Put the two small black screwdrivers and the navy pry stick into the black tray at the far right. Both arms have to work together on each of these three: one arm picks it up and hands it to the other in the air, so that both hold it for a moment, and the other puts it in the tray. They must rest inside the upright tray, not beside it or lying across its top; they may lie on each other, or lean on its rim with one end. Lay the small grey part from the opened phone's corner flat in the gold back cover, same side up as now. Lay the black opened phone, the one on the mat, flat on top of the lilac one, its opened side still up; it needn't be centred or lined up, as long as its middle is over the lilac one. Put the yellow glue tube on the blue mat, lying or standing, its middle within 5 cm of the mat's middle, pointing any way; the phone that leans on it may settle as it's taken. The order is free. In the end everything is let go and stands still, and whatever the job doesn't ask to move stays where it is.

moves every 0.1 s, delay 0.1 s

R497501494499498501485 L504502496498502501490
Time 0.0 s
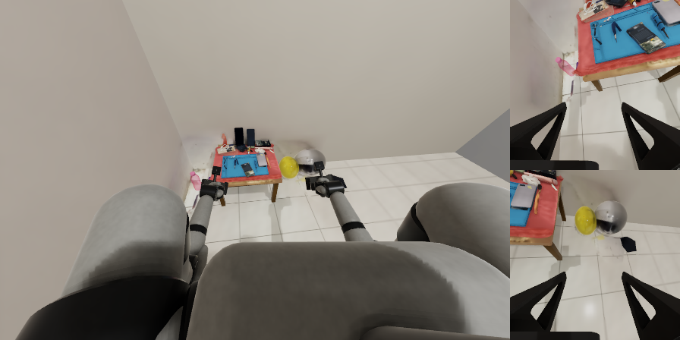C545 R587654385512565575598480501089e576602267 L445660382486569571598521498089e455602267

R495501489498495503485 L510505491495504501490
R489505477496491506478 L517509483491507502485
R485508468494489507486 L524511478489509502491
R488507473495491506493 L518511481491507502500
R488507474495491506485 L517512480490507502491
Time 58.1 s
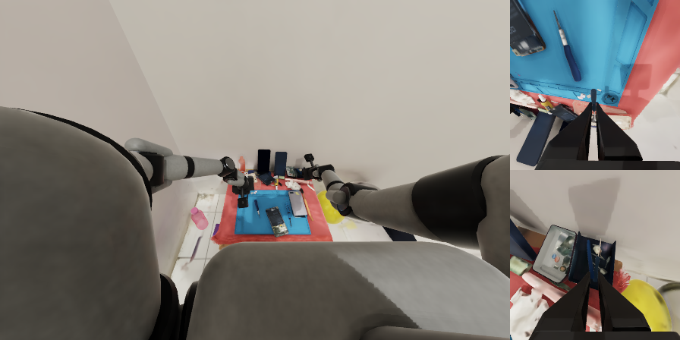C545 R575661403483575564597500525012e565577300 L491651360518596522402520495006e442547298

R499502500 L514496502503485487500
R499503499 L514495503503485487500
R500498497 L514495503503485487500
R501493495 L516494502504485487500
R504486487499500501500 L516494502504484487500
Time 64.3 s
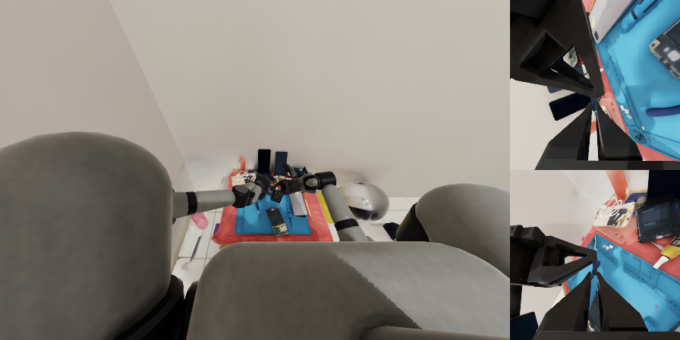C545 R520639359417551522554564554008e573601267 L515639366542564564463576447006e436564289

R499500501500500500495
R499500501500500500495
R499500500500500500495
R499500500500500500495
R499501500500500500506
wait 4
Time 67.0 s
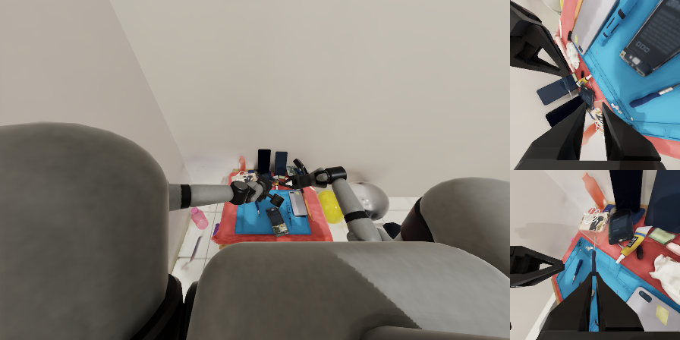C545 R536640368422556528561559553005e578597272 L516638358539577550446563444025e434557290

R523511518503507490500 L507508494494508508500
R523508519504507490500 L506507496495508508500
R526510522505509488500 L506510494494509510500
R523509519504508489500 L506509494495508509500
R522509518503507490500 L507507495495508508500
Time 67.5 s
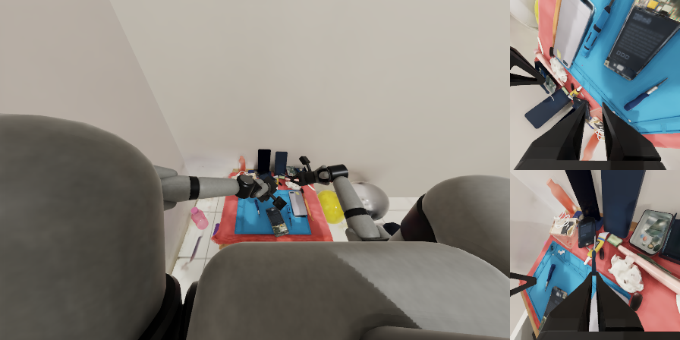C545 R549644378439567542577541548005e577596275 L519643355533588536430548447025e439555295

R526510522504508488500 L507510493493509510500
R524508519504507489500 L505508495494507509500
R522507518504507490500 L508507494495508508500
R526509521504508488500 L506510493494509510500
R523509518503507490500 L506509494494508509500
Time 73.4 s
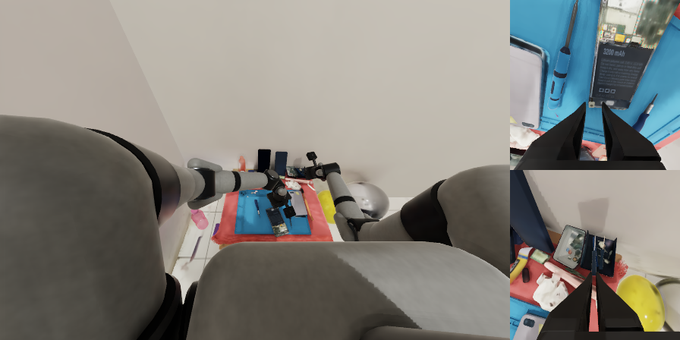C545 R574652399482575564596501527005e571591286 L527661347498600500408499461026e465561304

L503503499
L503503499
L503504498
L500500500500500500500
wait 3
L500501500500500500495
L500502500500500500495
L500502500500500500495
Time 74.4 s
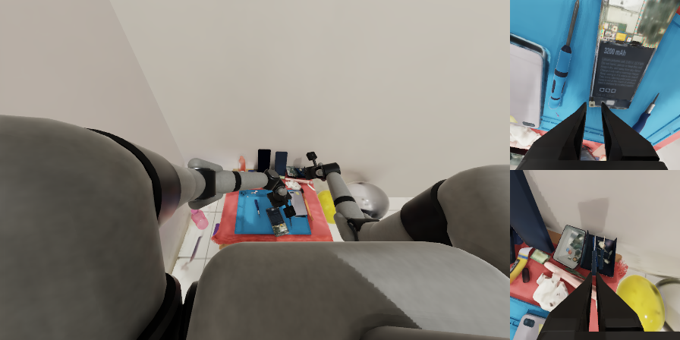C545 R574652399482575564596501527005e571591286 L528661348498600501408499461022e466561304

L500501500500500500495
L500501500500500500495
hold
hold
hold
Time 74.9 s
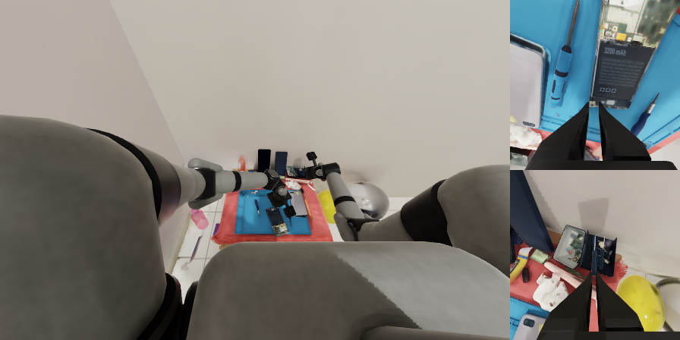C545 R574652399482575564596501527005e571591286 L528661348498600501408499461015e466561304

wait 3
L500501500500500500495
L500501500500500500495
L500501500500500500495
L500501500500500500495
L500501500500500500495
L500501500500500500495
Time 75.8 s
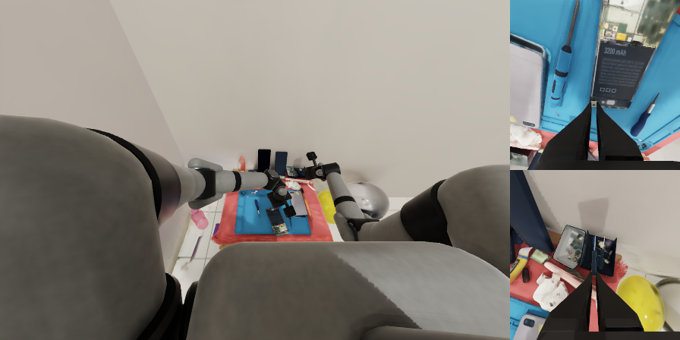C545 R574652399482575564596501527005e571591286 L528661348498600501408499461007e466561304

L500501500500500500495
L500501500500500500507
hold
hold
hold
hold
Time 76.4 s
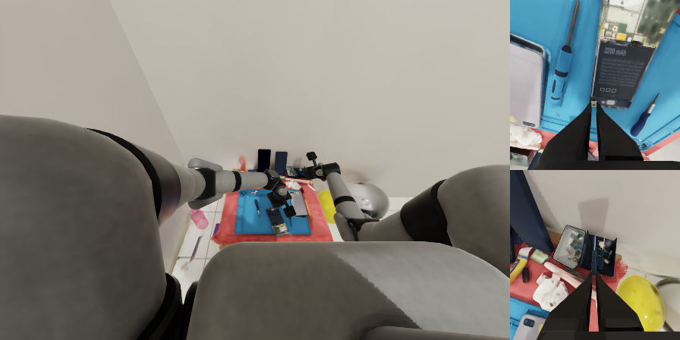C545 R574652399482575564596501527005e570591286 L528661348498600501408499461007e466561304

hold
R500504502 L500499500
R499506504 L500497500
R498510509500500499500 L499489500
R498512514 L497481503
R497511514 L487479510501495501500
R497509513 L479481514502491500500
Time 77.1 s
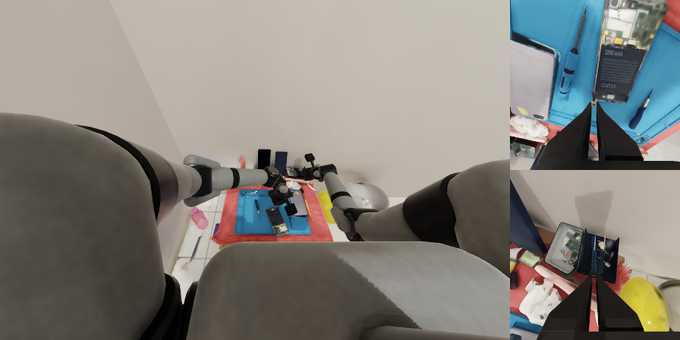C545 R574657402482576563596501527005e568586292 L528656348500600501408500460007e463559304

R497505509501500499514 L469490519502487500500
R497504504 L465496523502485500500
R498503502500500500496 L472499520501488500500
R501505499 L474500519502488499500
R502503499500500500506 L474500521502487498500
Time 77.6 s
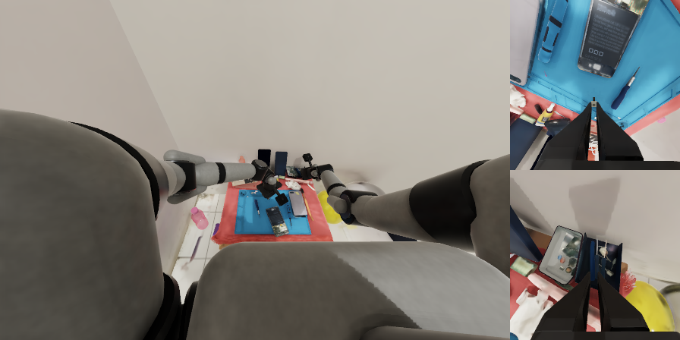C545 R573659405482575564596500527006e566579299 L515651356500600503418502443007e455555304

R501502499500500500515 L472501520502487499500
R500501500500500500508 L471502520502487499500
R500502499 L471503519501486498500
L472502518501487499500
R501499498 L471502518502487499500
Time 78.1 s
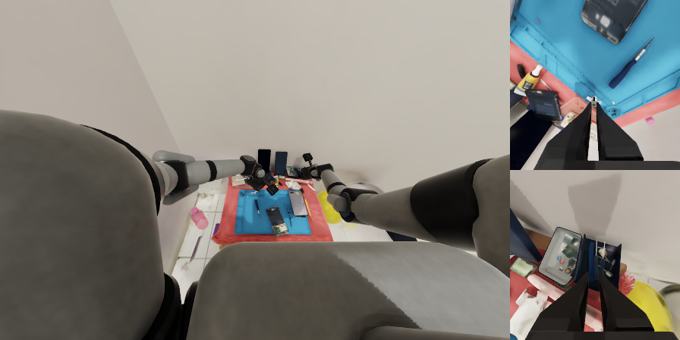C545 R573659405482575564596500527016e566579299 L502650367501600507432506426007e451555303

R501494497 L471503519502486498500
R502495496 L474503517502487499500
R501491488499499500506 L472504517502485499500
R499484482499498499506 L473504518502483498500
R491486475498495498514 L474504518502483498500
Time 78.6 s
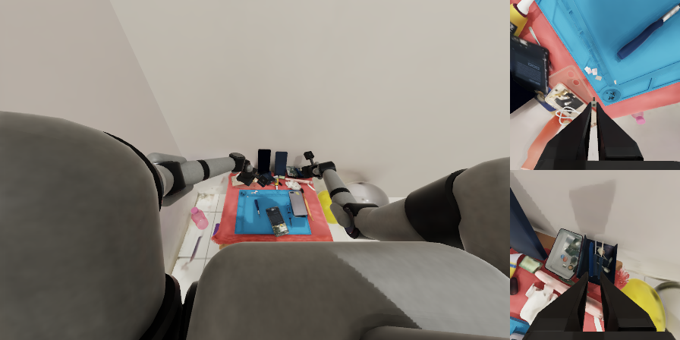C545 R573653403484575564596498527020e569586292 L489650376502599511452510413007e449556302

R485496468495493496511 L478504515502484498500
R485503473496494497506 L486504509501488498500
R485506475496494497511 L489504508501490498500
R482506472495493496511 L490504510502489498500
R476505470495491495506 L486503511502488499500
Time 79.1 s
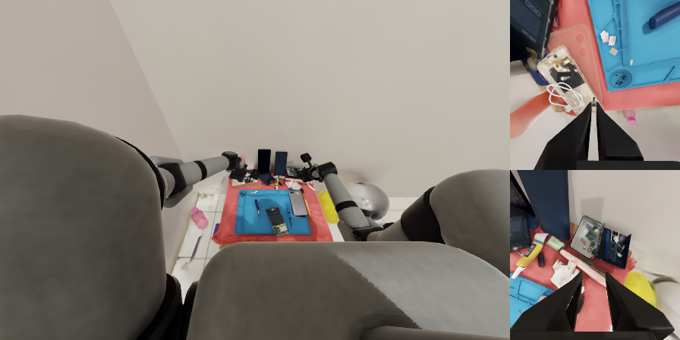C545 R566650390483580558593494537039e574594280 L478651383501599514475514404007e449557302

R486505480496494496500 L492503506501492499500
R489505480496494496510 L493503506501493499500
R485504475496492495510 L492503508501491498500
R476504470496490495506 L488503510501489498500
R486506478496494496500 L492503506501493499500
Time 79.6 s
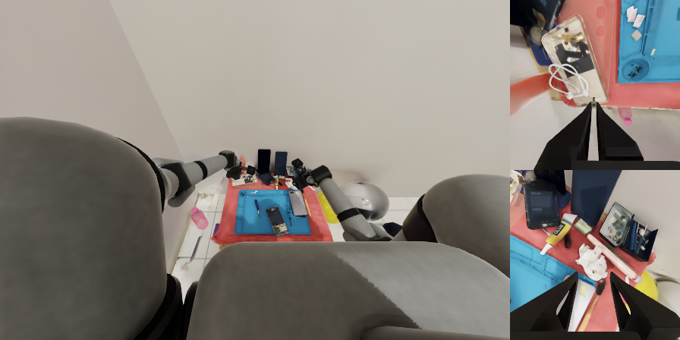C545 R556651378482585550586489550051e578596274 L472652387500599517491517402007e451559302

R489505480496495496511 L497503503501496499500
R485504476496493495510 L498503503501496499500
R476502472496490495505 L496502505501495499500
R485503480497494496500 L497502503500497500500
R489504481496495496511 L500503501
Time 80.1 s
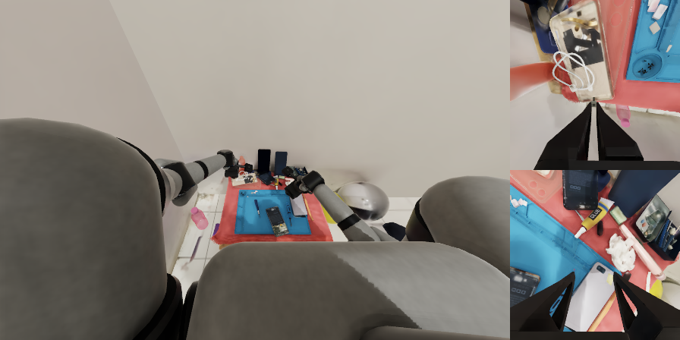C545 R547652366483589542578487561061e582595270 L469652389500598518499518402007e452559303

R485503476496493494511 L501502500
R477503471495490494506
R487500484498494496500
R490498487499495496511
R485500480497493495511
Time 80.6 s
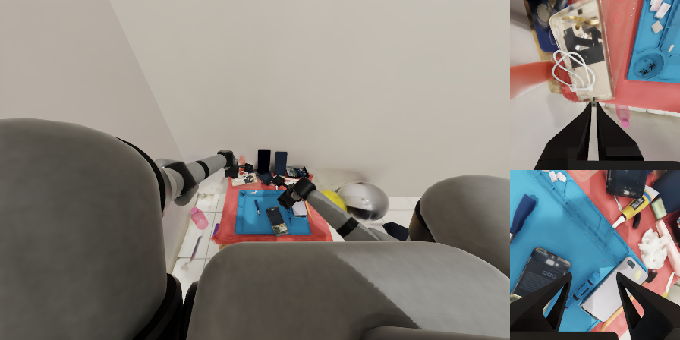C545 R538655354486593533569486571074e584594270 L469652390500598518499518402007e453559303

R477502472495491495506
R487500484498494496500
R490498489499494496506
R490499487499493495506
R487501484498493496500
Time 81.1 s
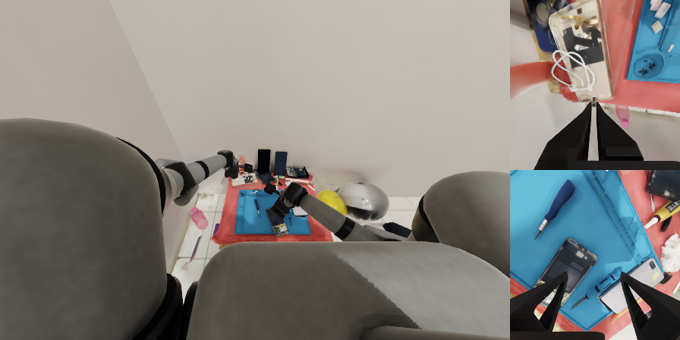C545 R530655343489596525558485580085e584592272 L469652389500598518500518402007e453559303

R491501489498495496500e501493511
R493499493499495497500e501493511
R497499497500497498500
R497501496500494497500
R496501495500490496500
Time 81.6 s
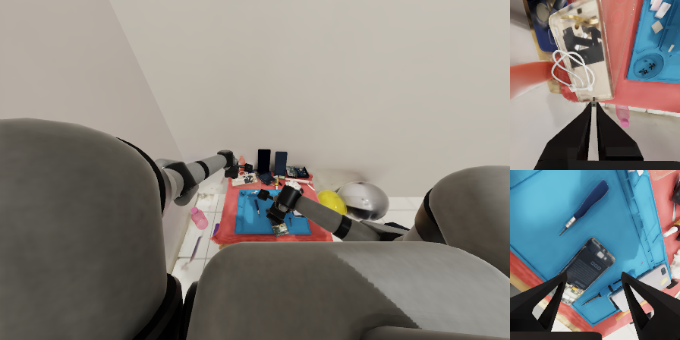C545 R525655337492597522550485586087e585589275 L469652389500598518500518402007e453559303

R498501497500489496500
R501501500500490496500
R499501499500489497500
R498501497500489497500
R501500500501494497500
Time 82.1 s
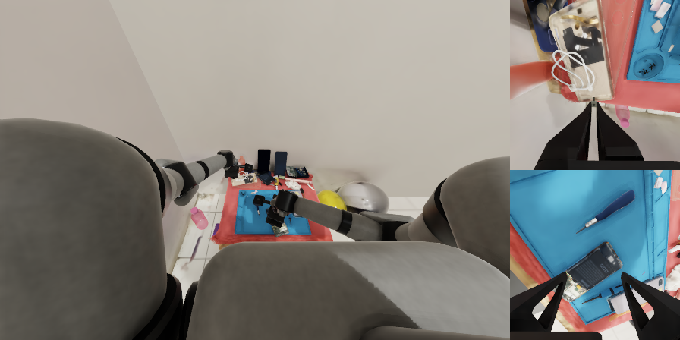C545 R523655334493598520531483594087e587583281 L469652389500598518500518402007e453559303

R502501502501492497500
R502501502501487497500e506479515
R503501502501485496500e507475516
R505499506502485496500
R503499506502485496500
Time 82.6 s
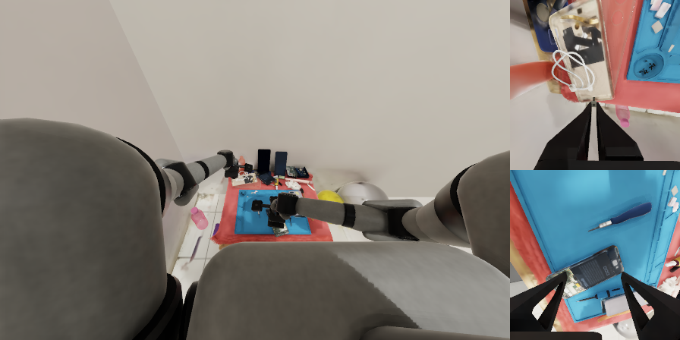C545 R522656333493598520510481598087e589574287 L469652389500598518500518402007e453559303

R504500504501485496500
R504500504502472494500
R504500504503459491500
R507498507504456489500
R506496511505456489500
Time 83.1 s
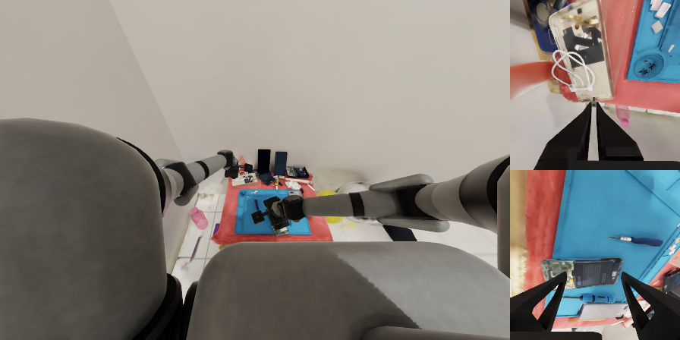C545 R521657332492598518458480588087e590560293 L469652389500598518500518402007e453559303

R504497508505455490500
R502497506504455490500
R503498506504456490500
R502498507504455490500
R500498506503474494500
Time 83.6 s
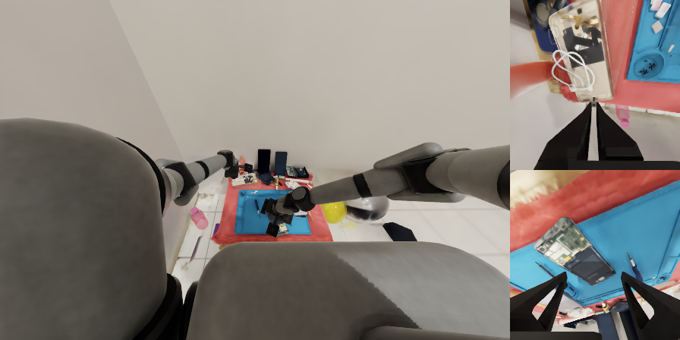C545 R523656333493598518404488526087e587546299 L469652389500598518500518402007e453559303

R499498505502493498500
R499499503
hold
hold
R500501501502483496500
R500501501503465493500
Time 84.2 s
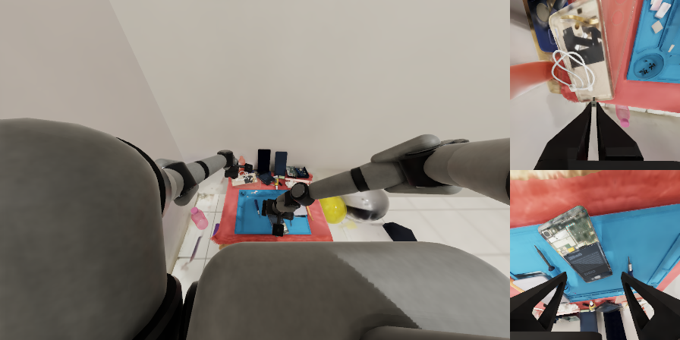C545 R523656334494598519401492508087e584542301 L469652389500598518500518402007e453559303

R499499503502470494500
R499498506502481496500
R498499503501491498500
hold
hold
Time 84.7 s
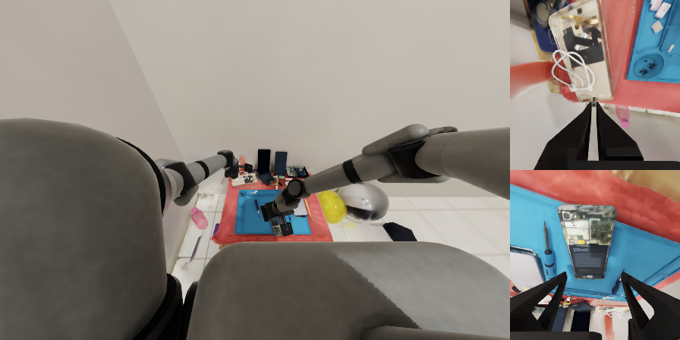C545 R522655334494598520404499471087e578539304 L469652389500598518500518402007e453559303

R502501501
R502501500
R502501500
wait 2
L502504500
L504506499
L506507498
L505506499
L503505500
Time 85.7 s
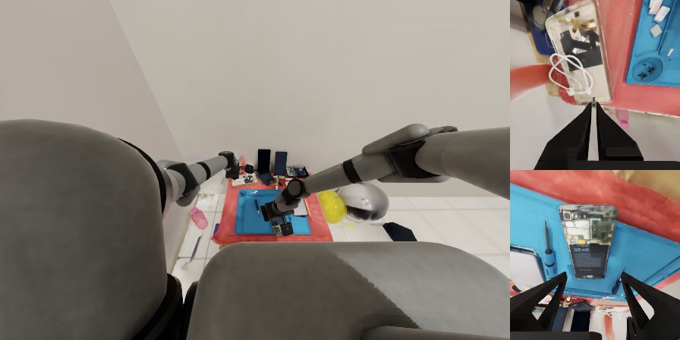C545 R522655334494598520404500471087e578538304 L470654389500599517500517401007e454560303

L504506500
L505507500
L505506500
L505505500
L506506500
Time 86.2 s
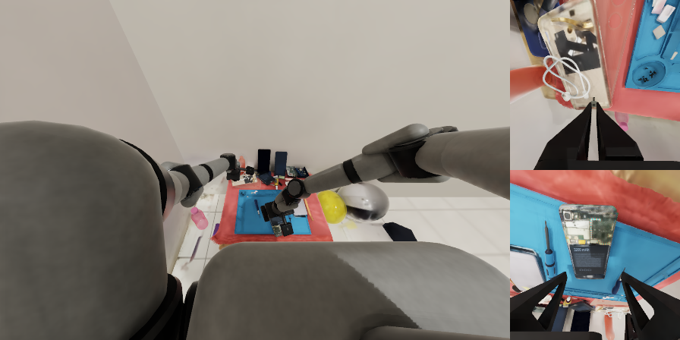C545 R522655334494598520404500471087e578538304 L471656388499599517500517401007e456562304

L507507499
L506505499
L504505500
L502506502
L503506501
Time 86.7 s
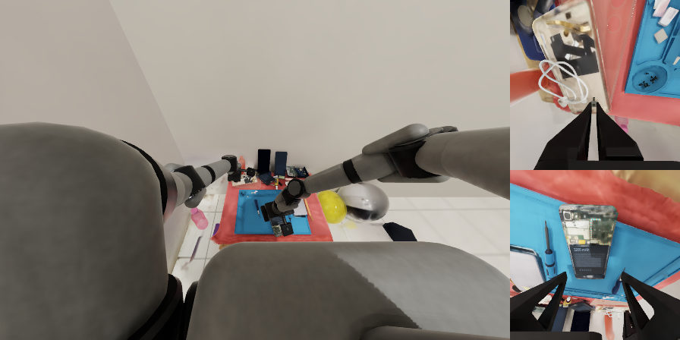C545 R522655334494598520404500471087e578538304 L472659388499598517500517402007e457563304

L505505500
L505503501
L503502501
L502503501
L502503501
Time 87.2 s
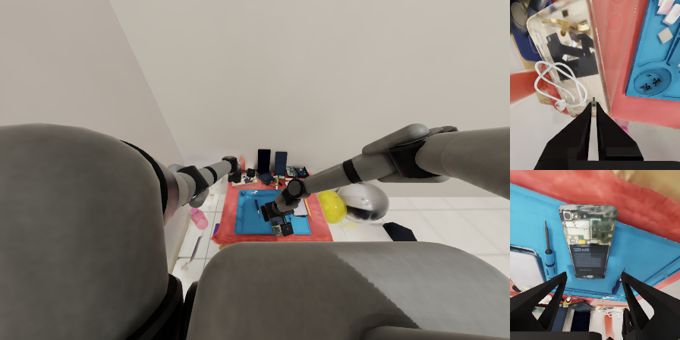C545 R522655334494598520404500471087e578538304 L472660388499598517500517402007e459563304

L503503500
L504503500
L503503501
L503503501
L503503501
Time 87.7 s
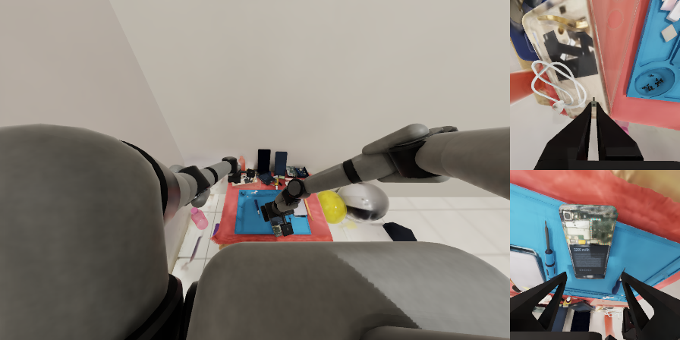C545 R522655334494598520404500471087e578538304 L472661388499598517501517402007e460564304

L504503500
L504504500
L503504499
L500500500500500500500
hold
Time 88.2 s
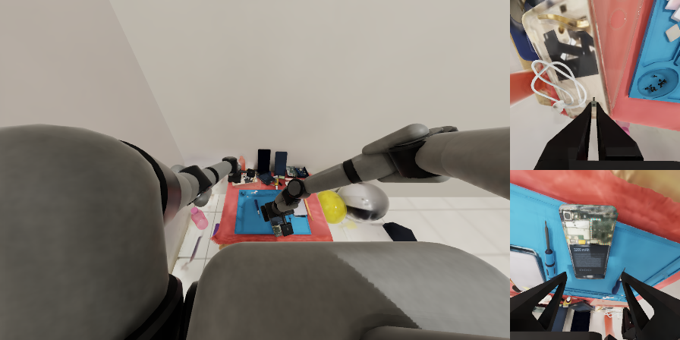C545 R522655334494598520404500471087e578538304 L472661389499598518501518402007e461564305

hold
hold
hold
L500500500
L500500500500500500514
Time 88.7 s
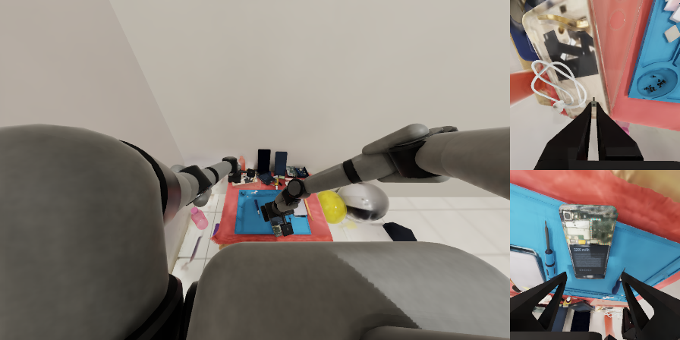C545 R522655334494598520404500471087e578538304 L472661389499598518501518402007e461564305

L500500500500500500509
hold
hold
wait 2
L500497500
L500493500
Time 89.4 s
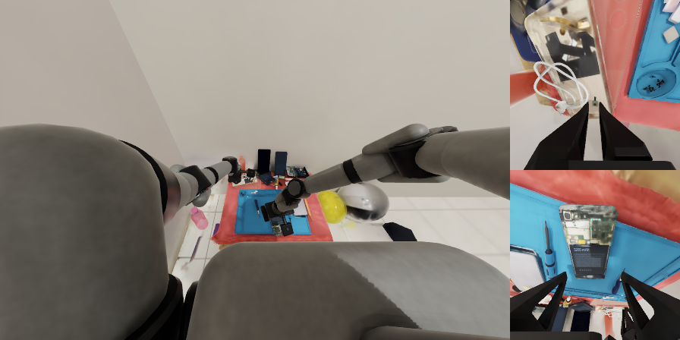C545 R522655334494598520404500471087e578538304 L472661388499598518501518402016e460563304

L499483501
L498474502
L496469500
L495468495
L495482496
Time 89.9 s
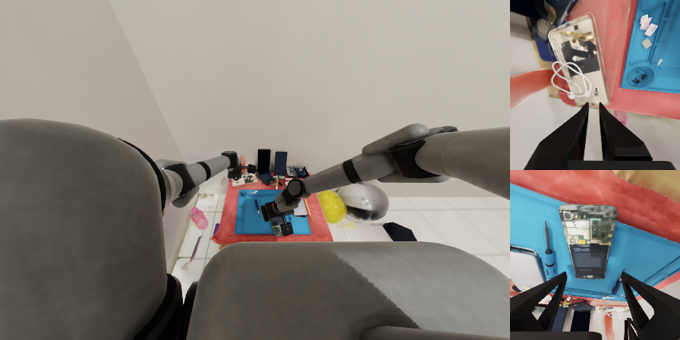C545 R522655334494598520404500471087e578538304 L473651387500598518500518402016e452559303

L494494500
L498500501
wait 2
R501504501
R502507502
R503508502500501500500
R502509500
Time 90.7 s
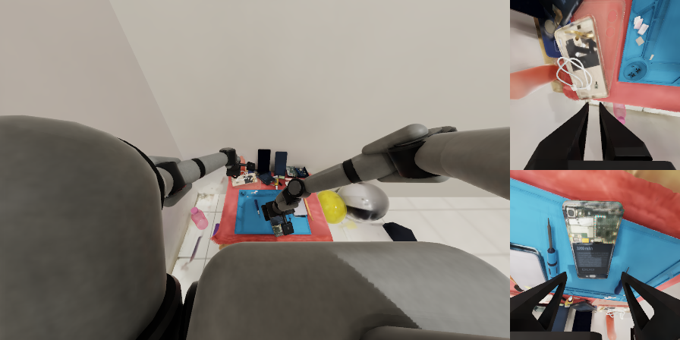C545 R524656335495598520404501472087e578539304 L472647387499598518501518402016e448557302

R500509500500501501500
R501509502
R500509502
R500509502500501501500
R499508501
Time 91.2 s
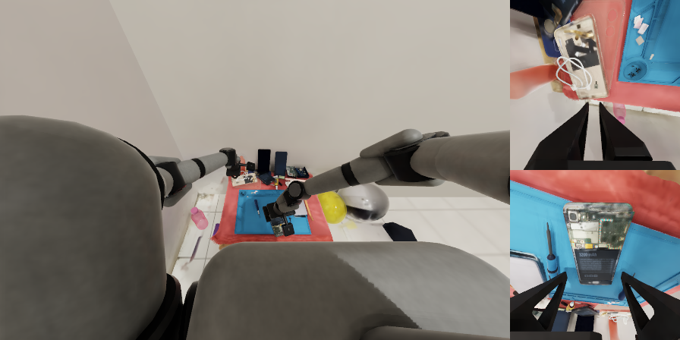C545 R525660336495598520404501473087e578541304 L472647387499598518501518402016e448557302

R499508500
R498508501
R497506501
R497505501
R497504501
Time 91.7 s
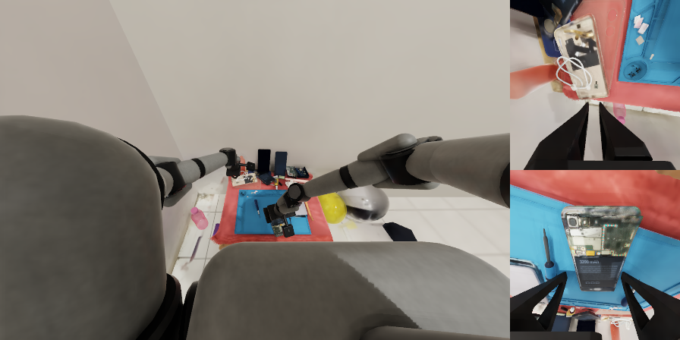C545 R526662335495598519404501473087e577543304 L472647387499598518501518402016e448557302

R498504501
R498503501
R500500500500500500500
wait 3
R498500499
R499499500
R498499499500500500494
R500500501500500500494
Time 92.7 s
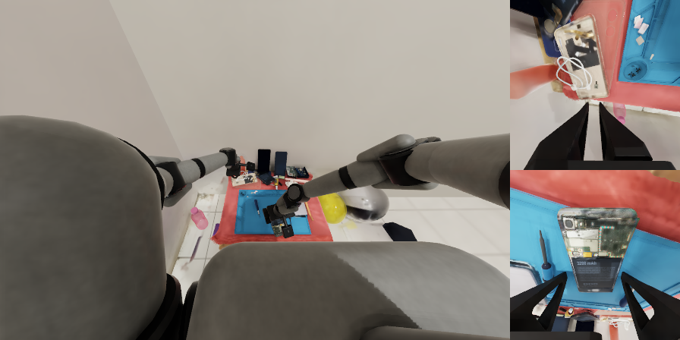C545 R525663335495598519404500473086e577544304 L472647387499598518501518402016e448557302

R501500501500500500488
R502501501500500500488
R502501501500500500488
R501501501500500500488
R501501501500500500488
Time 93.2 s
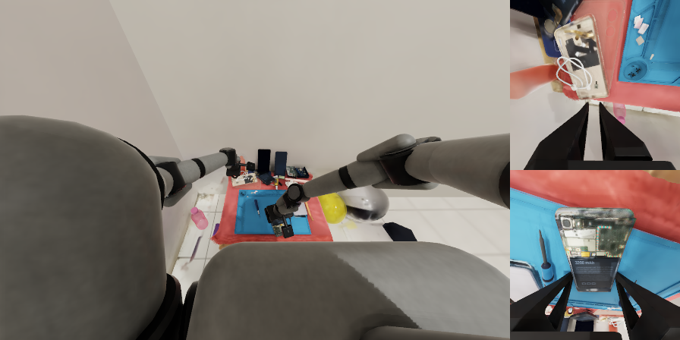C545 R525662335495598519404500473068e577544304 L472647387499598518501518402016e448557302

R501501501500500500494
R501501500500500500494
R500501501500500500494
R500501501500500500504
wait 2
R500495501 L500500496499501498500
R500490501 L500499493499502495500
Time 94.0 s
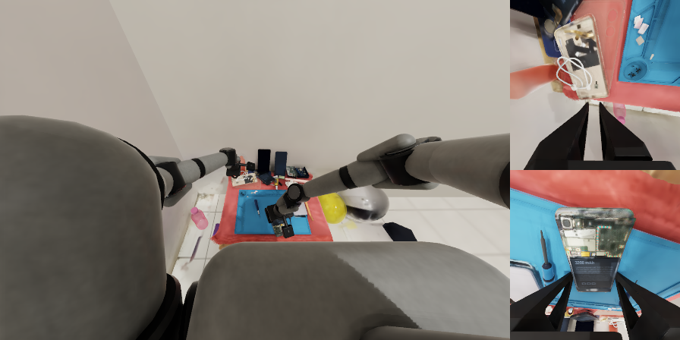C545 R525662335495598519404500472067e577543304 L472647387500598518500518402016e447557301

R503481503500501500500 L497497486497503491500
R504476504500502500500 L493496481495504488500
R515481514501504500500 L490494479495504487500
R524488522501506500500 L490494479495504487500
R523495518500506500500 L493497483496503490500
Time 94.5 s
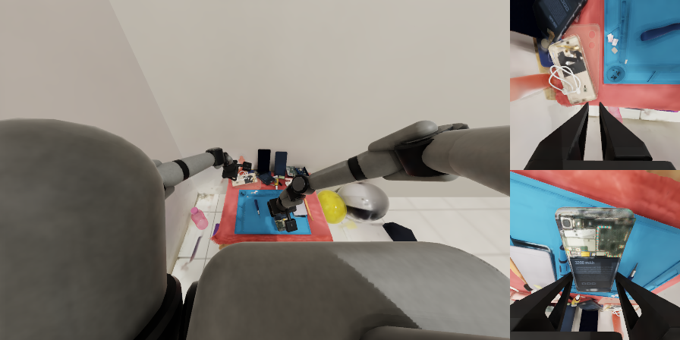C545 R529654339495598519403500476067e580537303 L473644379520597511495512401016e438555297

R523498519500506500500 L494498486496502492500
R523500521500506501500 L498497485496503490500
R525501524501506501500 L498495484497504489500
R520502514500505500500 L495498488498502494500
R517503512500504500500 L495499488497502494500
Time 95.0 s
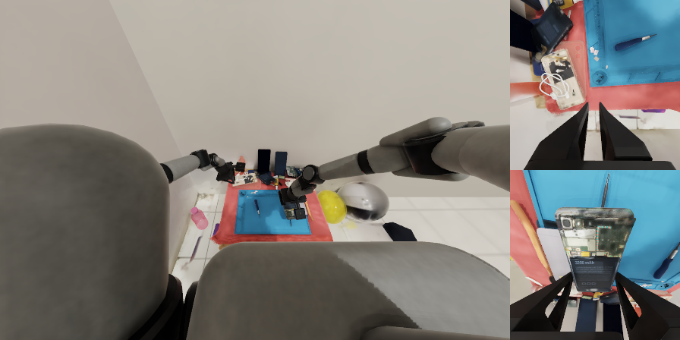C545 R543652350498598521401501486067e582535302 L471642372536593504491507401016e432555292

R516503513499504501500 L499496487496503491500
R517502516500504501500 L498497488497503492500
R513502512500503501500 L495499489498502494500
R507502508500502501500 L497500492498501496500
R506503505500502500500 L497499491497501495500
